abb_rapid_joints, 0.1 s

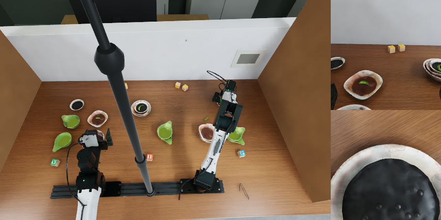R joints -23 142 108 -27 3 5, 533 -487 18, 43 -24 -87, -49 -87 0, 100. L joints 2 0 1 -5 1 -1, 242 255 191, 100 3 -8, 3 -100 2, 101. Camera -175 -49 995, 55 -4 -83, -4 -100 2
T_ROB_R: MoveAbsJ [-23.0,141.7,108.2,-26.8,3.1,5.3], vmax, fine, tool0;
T_ROB_R: g_MoveTo 99.9;
T_ROB_L: MoveAbsJ [2.4,0.0,1.3,-5.3,1.3,-1.4], vmax, fine, tool0;
T_ROB_L: g_MoveTo 100.8;

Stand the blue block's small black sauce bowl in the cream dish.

T_ROB_R: g_MoveTo 76.3;
